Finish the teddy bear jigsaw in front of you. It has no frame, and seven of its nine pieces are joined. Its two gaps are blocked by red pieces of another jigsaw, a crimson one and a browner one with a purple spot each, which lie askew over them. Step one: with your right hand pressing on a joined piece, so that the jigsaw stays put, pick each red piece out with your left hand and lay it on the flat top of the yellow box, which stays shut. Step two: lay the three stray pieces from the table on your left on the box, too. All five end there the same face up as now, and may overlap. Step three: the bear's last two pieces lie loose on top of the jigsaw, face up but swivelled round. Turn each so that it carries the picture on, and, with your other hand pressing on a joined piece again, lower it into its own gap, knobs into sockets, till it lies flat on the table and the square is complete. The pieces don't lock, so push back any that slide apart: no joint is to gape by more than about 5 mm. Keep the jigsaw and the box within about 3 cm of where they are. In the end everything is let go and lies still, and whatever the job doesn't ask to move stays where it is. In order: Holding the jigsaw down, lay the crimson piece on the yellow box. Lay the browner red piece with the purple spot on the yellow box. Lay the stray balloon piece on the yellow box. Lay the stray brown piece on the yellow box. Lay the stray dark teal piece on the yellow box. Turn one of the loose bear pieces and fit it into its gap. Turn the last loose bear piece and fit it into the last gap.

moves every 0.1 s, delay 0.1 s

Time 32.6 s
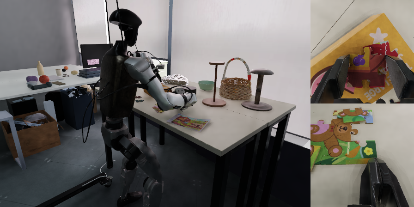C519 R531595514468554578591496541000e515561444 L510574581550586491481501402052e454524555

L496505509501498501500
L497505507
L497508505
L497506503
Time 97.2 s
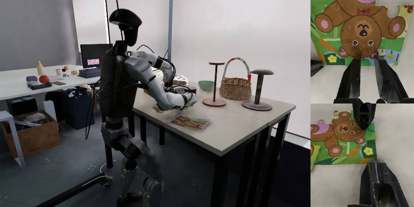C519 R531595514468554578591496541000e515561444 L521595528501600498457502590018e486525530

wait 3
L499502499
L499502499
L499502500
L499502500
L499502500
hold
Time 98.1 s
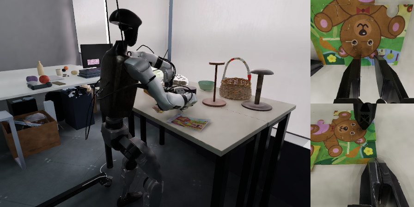C519 R531595514468554578591496541000e515561444 L521595528501600498457502590018e486525530

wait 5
L499501499
hold
L499501499
L499501499
L498501500
L497501500
L496501500
L495501500
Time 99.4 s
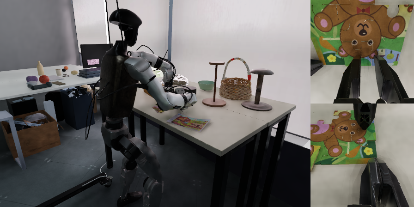C519 R531595514468554578591496541000e515561444 L521595528501600498456503590018e486525531

L496501500
L496501500
L497501500
L497501500
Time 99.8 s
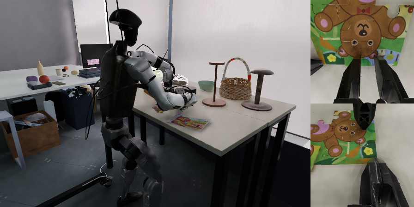C519 R531595514468554578591496541000e515561444 L521595528502600497456503590018e485524531

L497501500
L497501500
L497501500
L497501500
L497501500
L497501500
L496501500501501501500
L496501500
L496501501
L497501501500501500500
L498500501
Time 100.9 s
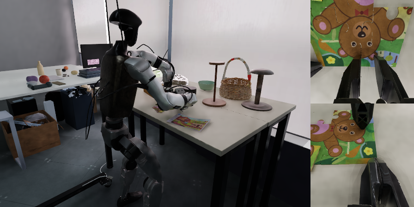C519 R531595514468554578591496541000e515561444 L520595528502600498456503590018e485524532

hold
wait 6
L501499500
L503498500
L503495500
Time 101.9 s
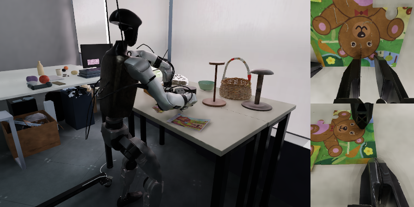C519 R531595514468554578591496541000e515561444 L520595528501600498458502591018e485524532

L503493501
L502490499
L503487498
L495483486500501498529
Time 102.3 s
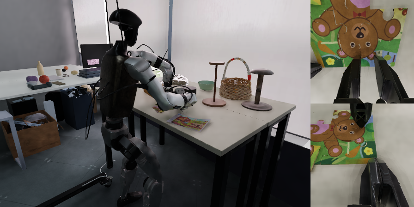C519 R531595514468554578591496541000e515561444 L519594528499600499458501591018e485522532

L488482474500502499529
L487486471500502499517
L485494467499502500500
L483497466500502499500
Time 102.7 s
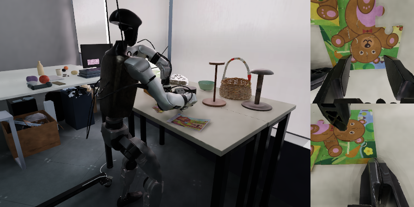C519 R531595514468554578591496541000e515561444 L514590521499600501461498592047e484515533

L482497464500503499500
L487497473e498496501
L490500477e500501501
L492502478499501498500
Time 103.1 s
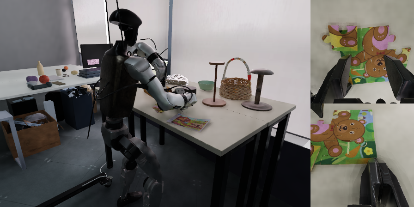C519 R531595514468554578591496541000e515561444 L508590512498600502463498593047e484513532

L493503480
L494502482500502499500
L496501485
L496500487
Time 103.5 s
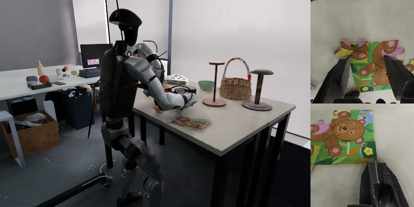C519 R531595514468554578591496541000e515561444 L505592507498600504466496594047e485514531

L497500488
L497500489
L497501490499500499500
L498502491
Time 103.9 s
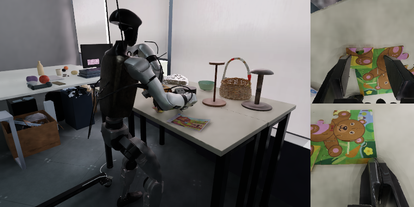C519 R531595514468554578591496541000e515561444 L503593505498600504465496594047e485514530

L499502492
L500500494
L501499495
L501498496
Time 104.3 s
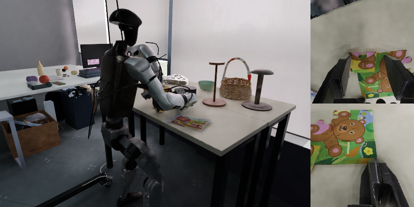C519 R531595514468554578591496541000e515561444 L503594504498600504465495594047e486515529

L501498496
L500498496
L501498496
L501498496
L501498496
L501498496
L501498496
L501498496
L501498498
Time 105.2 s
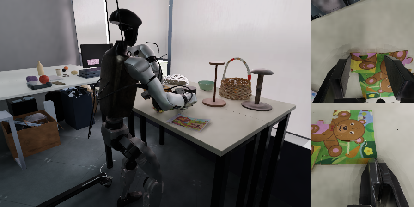C519 R531595514468554578591496541000e515561444 L503594503499600504465496594047e486515529

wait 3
L502500498499500499500
L503501497
L503502498
L502503499
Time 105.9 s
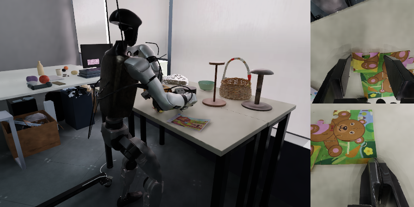C519 R531595514468554578591496541000e515561444 L503594502499600503466497594047e486515529

L502503500
L501504500
L501504500
L501504501
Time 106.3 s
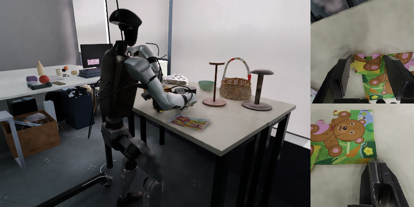C519 R531595514468554578591496541000e515561444 L503595501499600502466498594047e486516529

L501504502
L501504502
L501504502
L500500500
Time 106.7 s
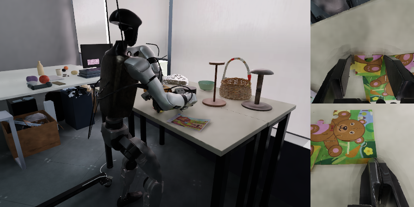C519 R531595514468554578591496541000e515561444 L503595501499600502466498594047e486516529

hold
L500499500
L500499500
L500499500
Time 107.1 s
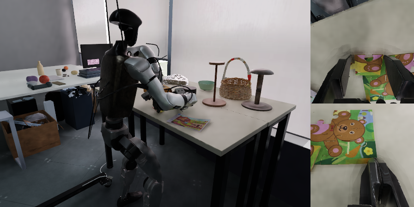C519 R531595514468554578591496541000e515561444 L504595502500600502465498594047e486516529

hold
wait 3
L500499501500500500495
L500500500499500500495
L500500500499500500495
